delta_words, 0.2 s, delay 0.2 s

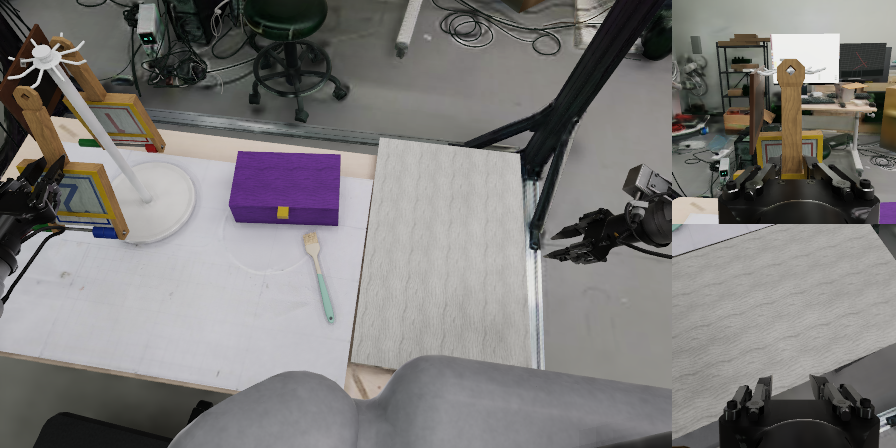R 402 741 343, -35 91 21, 51 0 86, 41. L -426 543 398, 7 20 98, 100 0 -7, 22. Camera 872, 0 88 47, 100 0 0

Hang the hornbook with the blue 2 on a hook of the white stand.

R right 0 open 1 L left 2 down 4 away 19 tipaway 0 close 22
